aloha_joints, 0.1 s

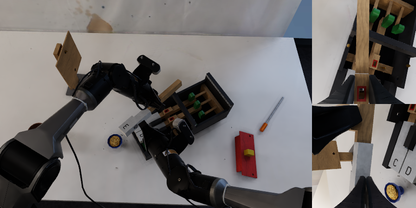R joints 62 92 -49 86 -32 13, 268 41 183, 76 42 -50, -31 -43 -84, 0. L joints -29 105 -87 -25 54 24, 368 26 185, 19 -46 -87, -67 -70 22, 16. Camera -7 6 875, 46 2 -89, 3 -100 0
[-0.513, 1.826, -1.513, -0.437, 0.947, 0.419, 0.16, 1.086, 1.610, -0.853, 1.493, -0.557, 0.231, 0.00]

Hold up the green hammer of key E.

[-0.513, 1.826, -1.513, -0.437, 0.947, 0.419, 0.00, 1.079, 1.599, -0.849, 1.487, -0.548, 0.230, 0.00]
